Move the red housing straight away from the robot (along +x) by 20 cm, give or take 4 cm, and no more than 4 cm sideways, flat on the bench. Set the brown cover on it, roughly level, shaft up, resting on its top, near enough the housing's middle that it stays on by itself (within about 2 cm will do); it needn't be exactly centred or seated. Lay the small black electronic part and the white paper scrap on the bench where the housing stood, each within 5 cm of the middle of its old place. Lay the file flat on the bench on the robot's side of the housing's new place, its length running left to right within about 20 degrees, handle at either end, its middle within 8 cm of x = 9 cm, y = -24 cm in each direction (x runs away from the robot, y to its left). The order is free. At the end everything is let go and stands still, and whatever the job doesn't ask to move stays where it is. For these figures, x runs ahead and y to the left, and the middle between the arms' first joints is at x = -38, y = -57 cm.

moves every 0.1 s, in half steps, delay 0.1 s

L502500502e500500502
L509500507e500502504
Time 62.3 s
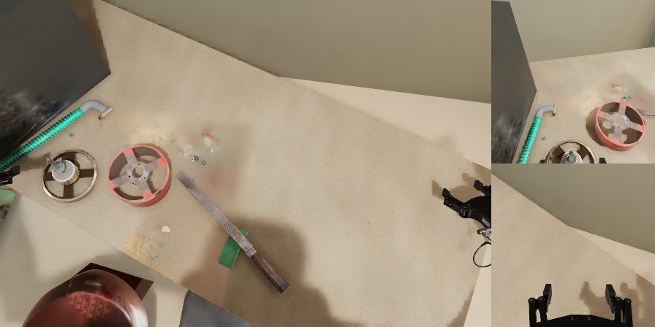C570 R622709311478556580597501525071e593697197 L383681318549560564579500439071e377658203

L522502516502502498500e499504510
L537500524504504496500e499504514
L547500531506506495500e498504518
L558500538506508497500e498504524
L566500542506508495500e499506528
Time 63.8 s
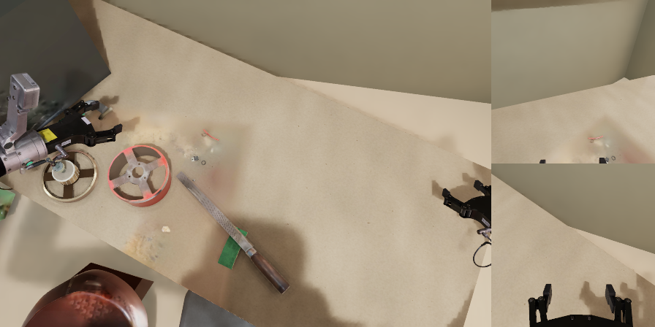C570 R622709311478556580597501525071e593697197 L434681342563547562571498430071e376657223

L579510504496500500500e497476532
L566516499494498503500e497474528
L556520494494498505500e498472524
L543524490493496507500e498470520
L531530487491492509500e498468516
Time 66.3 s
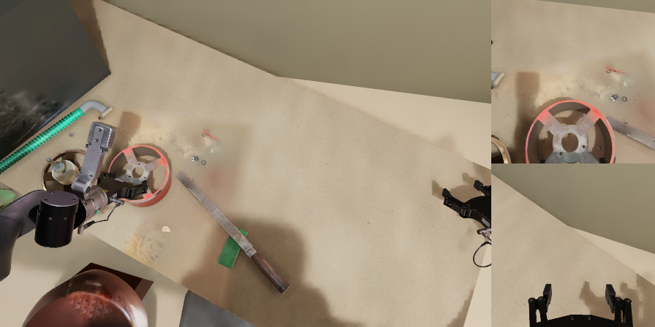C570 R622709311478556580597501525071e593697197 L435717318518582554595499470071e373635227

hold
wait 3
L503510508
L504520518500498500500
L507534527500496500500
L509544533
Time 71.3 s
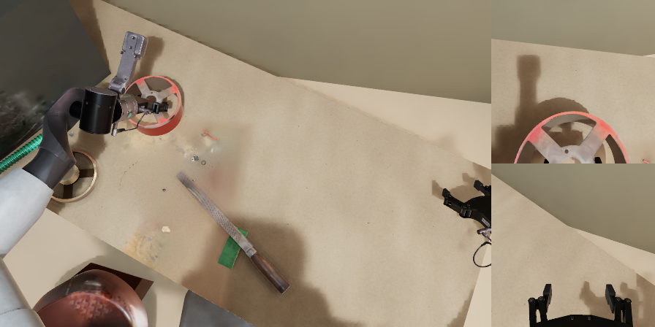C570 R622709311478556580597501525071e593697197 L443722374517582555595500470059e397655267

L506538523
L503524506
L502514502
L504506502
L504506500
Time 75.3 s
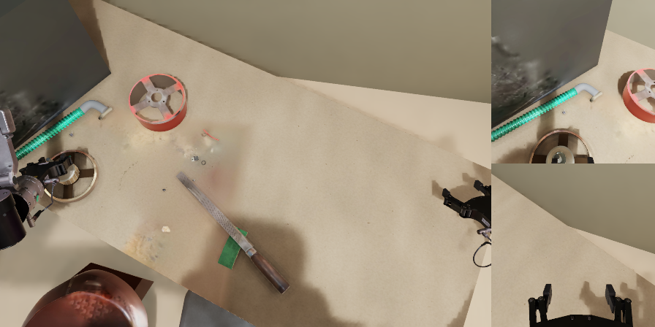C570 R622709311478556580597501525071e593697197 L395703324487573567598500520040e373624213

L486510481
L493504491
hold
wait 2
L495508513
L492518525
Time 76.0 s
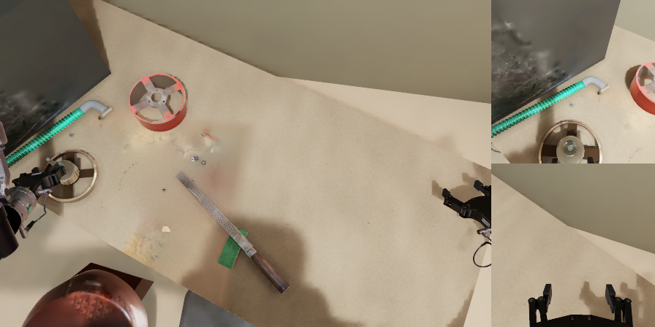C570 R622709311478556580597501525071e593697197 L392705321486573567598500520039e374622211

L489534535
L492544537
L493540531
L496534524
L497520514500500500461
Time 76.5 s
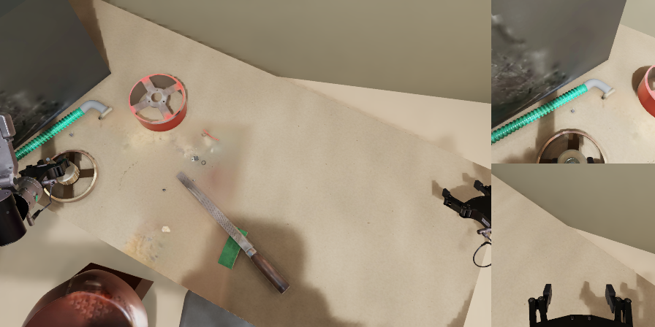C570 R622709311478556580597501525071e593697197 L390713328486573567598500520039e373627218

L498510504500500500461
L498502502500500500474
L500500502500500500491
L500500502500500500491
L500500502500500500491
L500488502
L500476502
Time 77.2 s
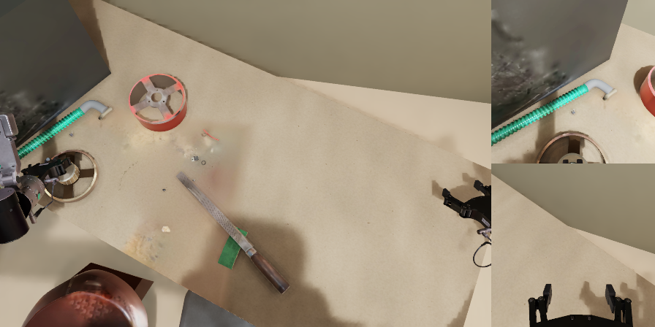C570 R622709311478556580597501525071e593697197 L390715329486573567598500520011e373628219

L500456502
L497438506
L495436515506498501491
L495446515
L499466510
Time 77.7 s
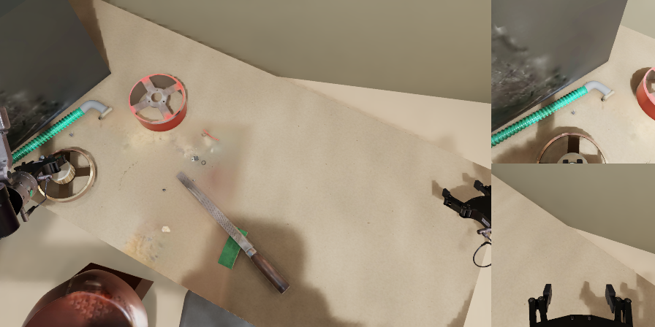C570 R622709311478556580597501525071e593697197 L390708328486575565598500520011e373627217

L499478510
L497484508
L497484508
L497484508
L499484508
L499484508
L499488508
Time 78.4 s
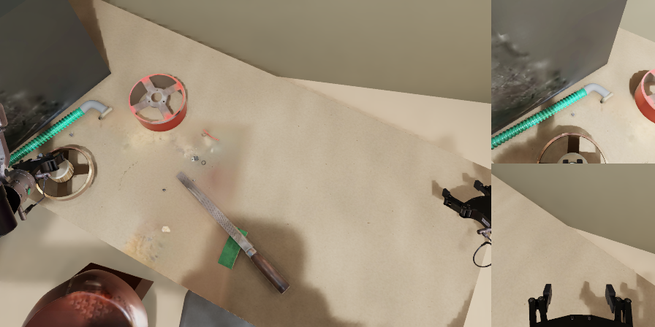C570 R622709311478556580597501525071e593697197 L390706328486574566598500520011e373627216

L497490508
L497490508
L499488506
L499488506
L497490508
L499490508
L499490508
L499490508
L499490508
L510482519
L523476530
L549466549
L564460562
L582452578
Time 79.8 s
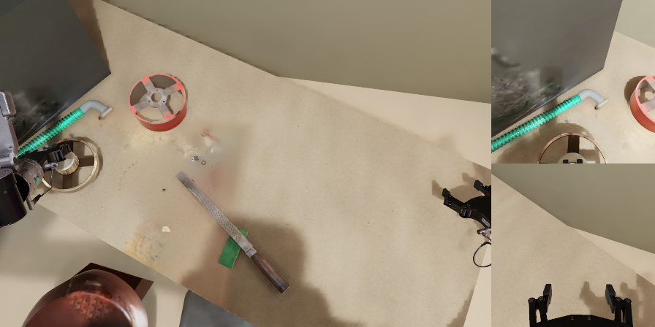C570 R622709311478556580597501525071e593697197 L395702334485574565598501521011e373631222

L589450586
L596462591
L598472591
L599486589
L599490589
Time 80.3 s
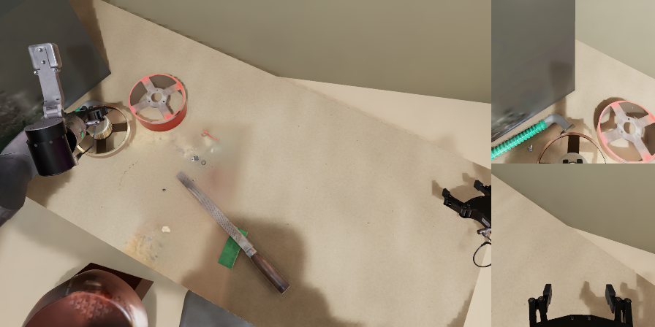C570 R622709311478556580597501525071e593697197 L417695354485574566598501521011e380645246

L599490589
L597492589
L588500580
L577506571
L549518543e546496540
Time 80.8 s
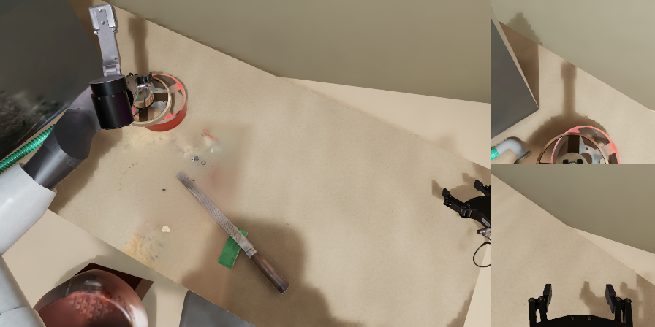C570 R622709311478556580597501525071e593697197 L439696375486573566598500521011e398653268

L526526519e520494518
L505518508
L498506504
L500504502
L502504500
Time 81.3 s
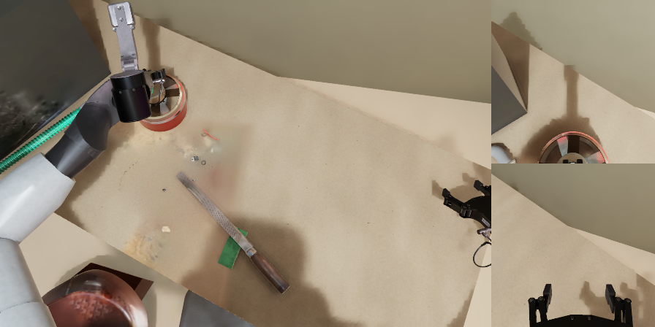C570 R622709311478556580597501525071e593697197 L443700379486573567598500521011e403653272

L502504500
L502504500
L502504500
L502504500
L502504500
L502504498
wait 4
L500502500500500500526
L500502500500500500526
L500502498498502500521
L502502498498502500505
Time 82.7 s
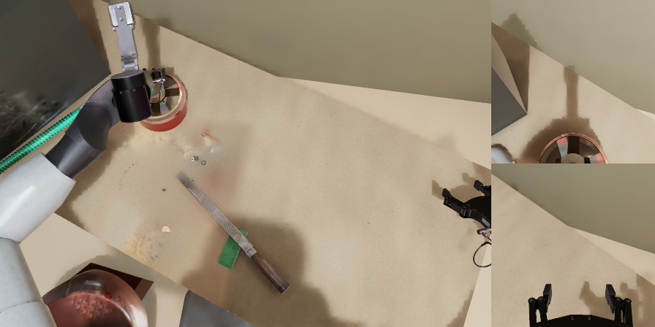C570 R622709311478556580597501525071e593697197 L443700379486573567598500521033e403653272

L502494484
L505484469
L483488449500492500500
L459498436500486500500
L422526443500482502500e447488453
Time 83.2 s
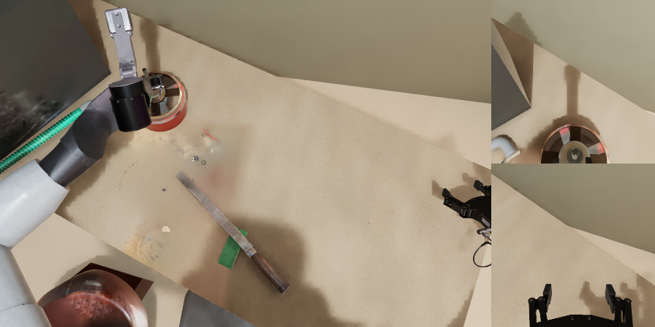C570 R622709311478556580597501525071e593697197 L442697372484573567597500524035e399652269

L399544456502478502500e449488453
L383556459500474502494
L390556461500474502494
L390558461500474502493
L390558461498474502500
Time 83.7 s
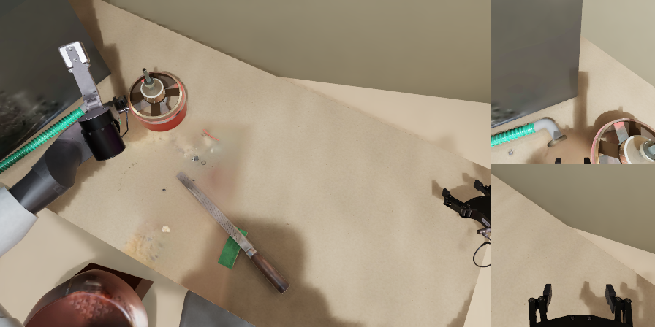C570 R622709311478556580597501525071e593697197 L418708362470571564590499543030e388651258

L390562461498474502495
L392566463500476500500
L412576467498484500500
L429582473498490502500
L456568480
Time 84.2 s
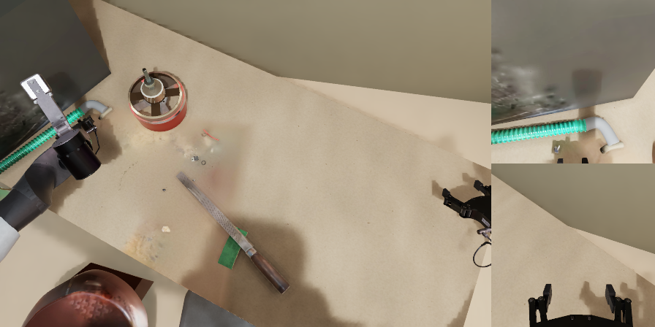C570 R622709311478556580597501525071e593697197 L394723354459570558581499559025e383652250

L470552485
L487526493
L495512494
L500502498
hold
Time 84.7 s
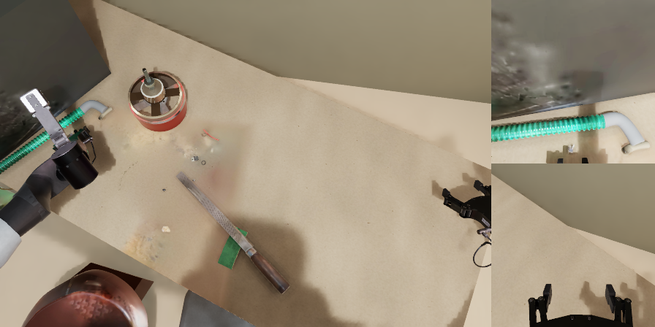C570 R622709311478556580597501525071e593697197 L389731352458570557580500560025e384654250

L494510505
L489518509
L482530518
L478538522
L480532518
L483524514
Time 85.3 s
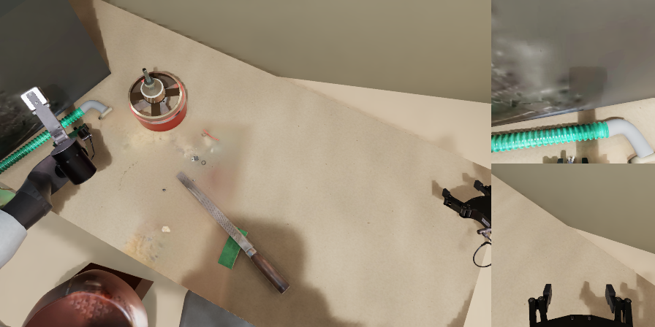C570 R622709311478556580597501525071e593697197 L386736357458570558580499560025e386656252

L491516507
L496512500
L500510498498500500494
L500510496498500500494
L500510496498500500488
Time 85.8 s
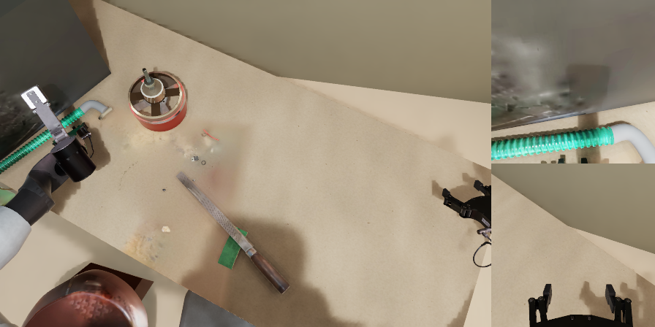C570 R622709311478556580597501525071e593697197 L384739358457570557580500560022e387657254

L502510496498500500489
L504508496498500498491
L504508496498500498494
L502492496498500500495
L501478494498500500495
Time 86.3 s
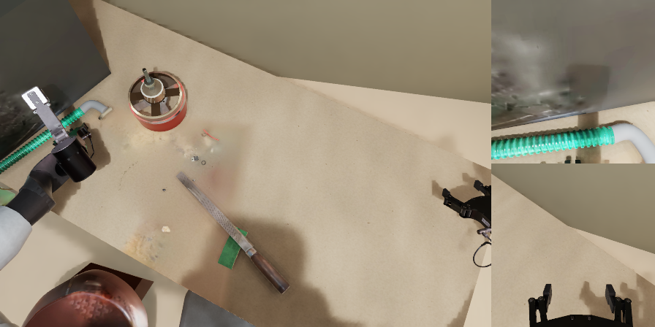C570 R622709311478556580597501525071e593697197 L385739358457570557580500560006e387657253

L510462483
L517454472
L519462474500500498504
L516472480
L507484489
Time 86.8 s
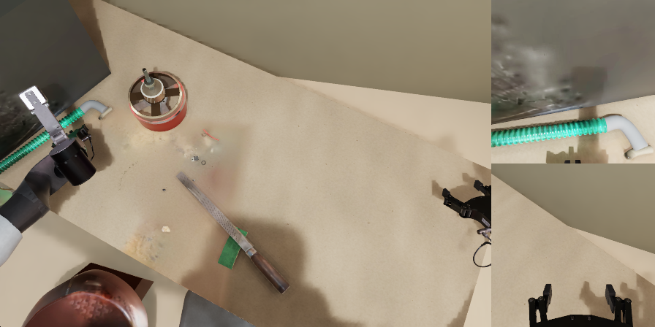C570 R622709311478556580597501525071e593697197 L388732353458571557580500560006e384654250

L502494498
hold
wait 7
L513500489500506500500
L530500479500514500500
L562502462500526500500
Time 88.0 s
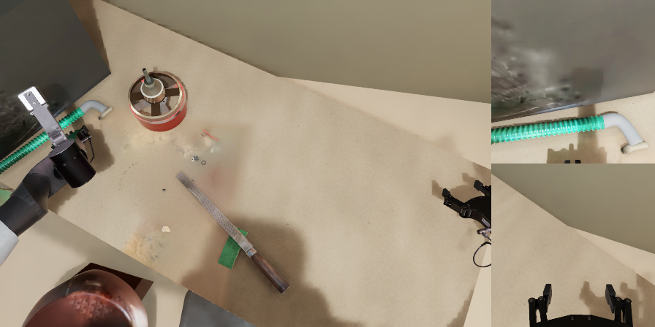C570 R622709311478556580597501525071e593697197 L390730352459571558582500558006e382652248

L583506447500534500500
L600508434498540500500
L605508427498544500500
L611506425498546498500
L609508423498544498500
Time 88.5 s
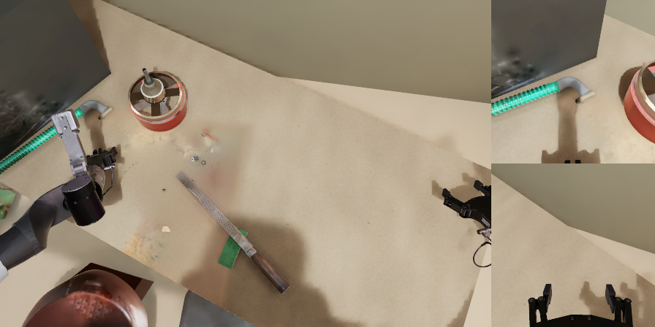C570 R622709311478556580597501525071e593697197 L412729339479570568596500529006e378648241

L594526434498538500500
L579544444496532500500
L547550465496518498500
L524546481498506498500
L505530493
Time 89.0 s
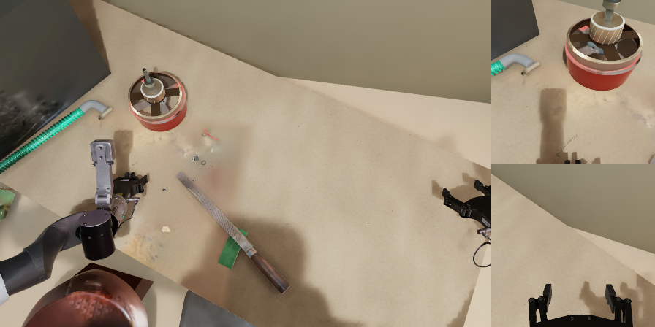C570 R622709311478556580597501525071e593697197 L430736327497571571600500504006e377648239

L505520493
L504510498
L504508496
L504506498
L504506498
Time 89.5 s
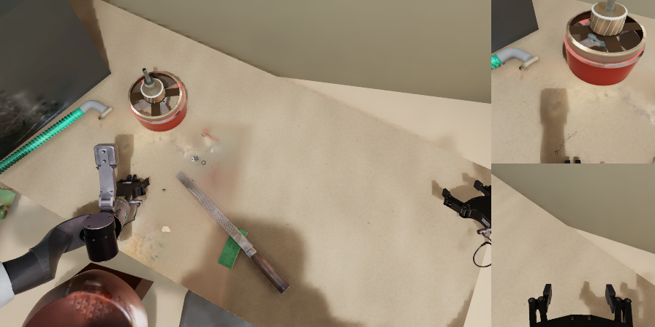C570 R622709311478556580597501525071e593697197 L430739327497571571600501504006e378650240

L504504498
L506504495
L506504495
L506504495
L504502498
L506502497
L504502498
L504502498
L504502498
L504502498
L504502498
L504502498
L504502498
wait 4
L500500498500502500515
L500500500500502500515
L498500498500500500511
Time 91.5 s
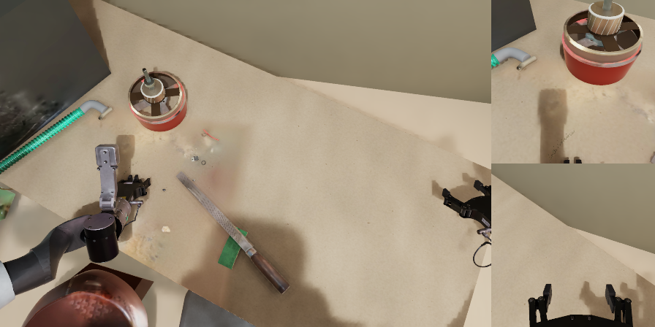C570 R622709311478556580597501525071e593697197 L431739326498570571600500503012e378650240

L492502499
L490484499
L490468499
L498448496495512507500
L505436493491526511500
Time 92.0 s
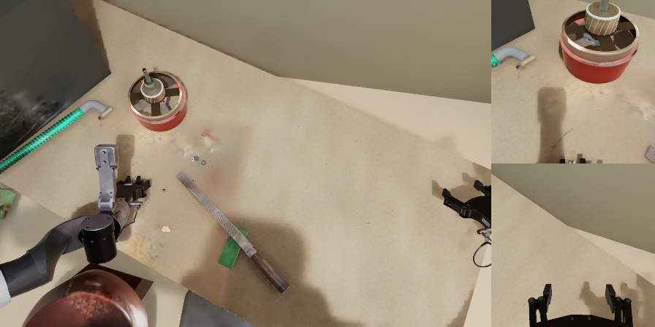C570 R622709311478556580597501525071e593697197 L432737324499572569600501500019e377648238

L507450491489536515500
L509470487490542517500
L509484485488542517500
L509488485486542518500
L509488487488542517500
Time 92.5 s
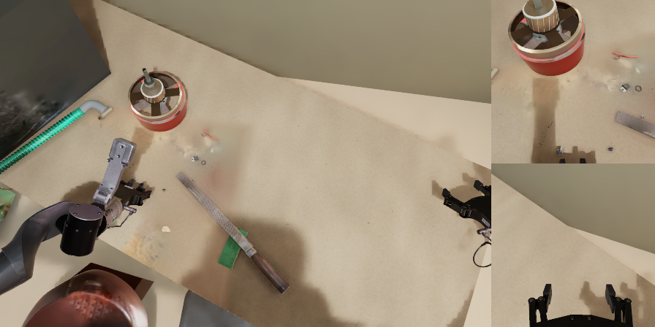C570 R622709311478556580597501525071e593697197 L436730318512582556592511464019e375641234

L507488487488542517500
L507490485488542517500
L507490487488542517500
L511492487486542518500
L513492489486540518500
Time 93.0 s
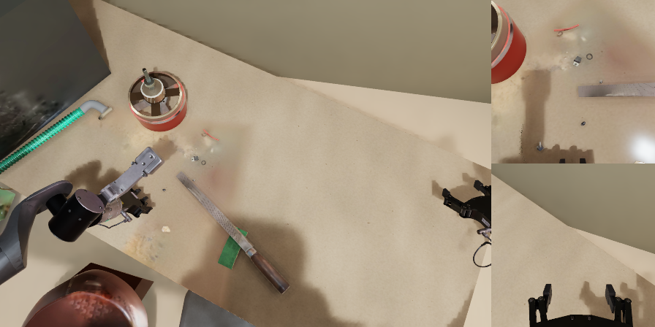C570 R622709311478556580597501525071e593697197 L439730311518591537567516428019e375641235

L515492488487542515500
L515492486487542515500
L513494485486542518500
L515494484486544518500
L516494482485542516500
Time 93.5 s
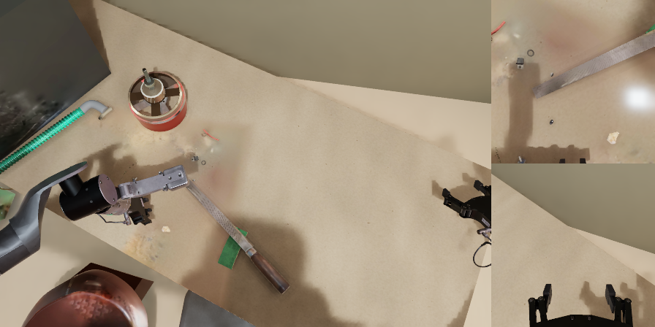C570 R622709311478556580597501525071e593697197 L443730305514598516531511405019e378643243

L518494480485542516500
L524496476487540515500
L529500469489538513500
L527502469495524509500
L525502471498510504500
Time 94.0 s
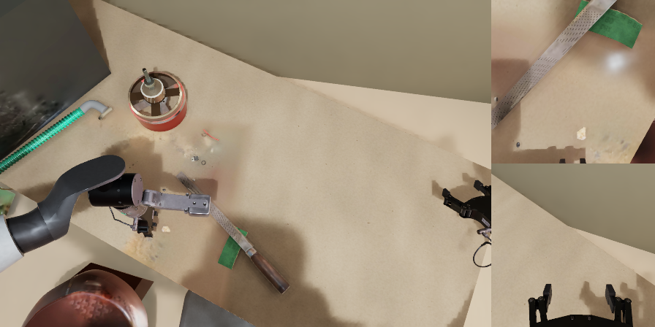C570 R622709311478556580597501525071e593697197 L449731296504600500496500400019e383642254

L513500487
L504498500
L499498506
L499498506
L499498506
L499498506
L498498504
L498498504
L499498506
L501498506
L498498504
L498498504
L498498504
L503508506
L505520506
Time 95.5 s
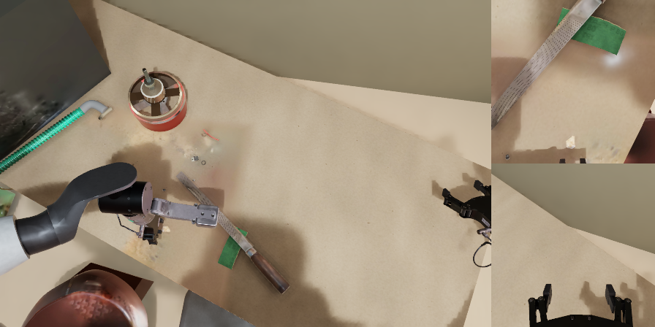C570 R622709311478556580597501525071e593697197 L451731293502600499493499400019e385643256

L504534502
L504542500
L502538498
L502530498
L500518502
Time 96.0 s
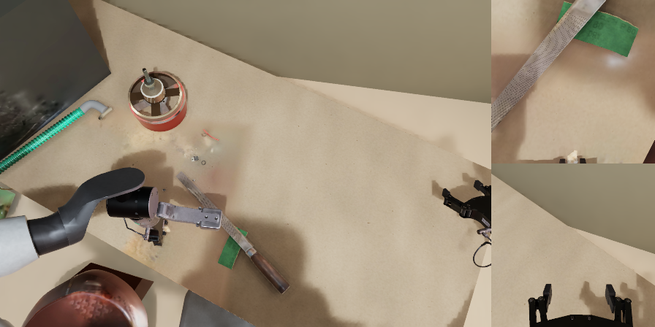C570 R622709311478556580597501525071e593697197 L452739293502600500493500400019e386646257

L500510502
L498504502
L500504502
L500506502500500500494
L500506502500500500494
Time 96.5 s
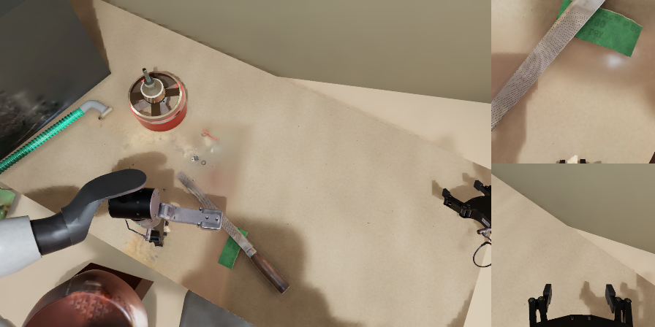C570 R622709311478556580597501525071e593697197 L452741294502600499493500400018e387646258

L500506500500500500491
L500504498500500500492
L500504498500500500493
L500504498500500500495
L498492498500500498495
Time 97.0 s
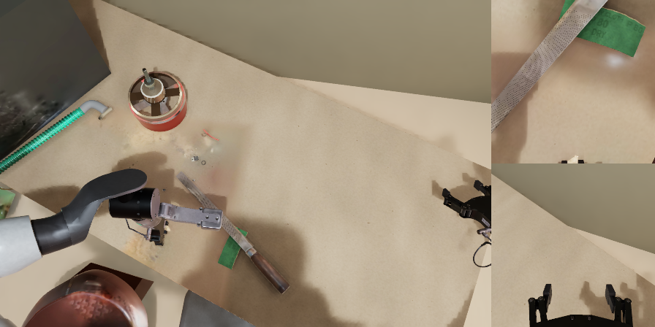C570 R622709311478556580597501525071e593697197 L452741294502600500493500400014e387646258

L498482498498500498504
L498462500
L500448504
L499454506
L499466508
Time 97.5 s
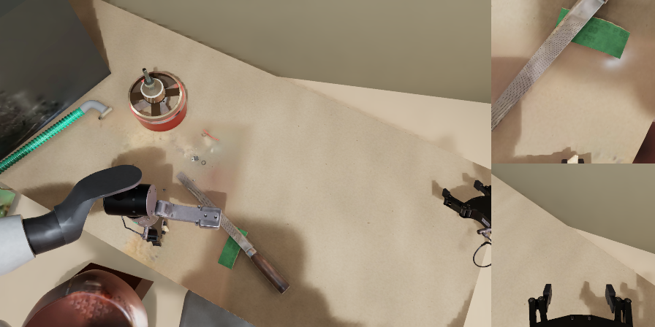C570 R622709311478556580597501525071e593697197 L452734293503600498493498400014e386644257

L499482506
L498492504
L498496502
L498498502
L498498502
L498498502
L498498502
L496498504
L496498504
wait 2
L492500517502506500500
L487500531502510498500
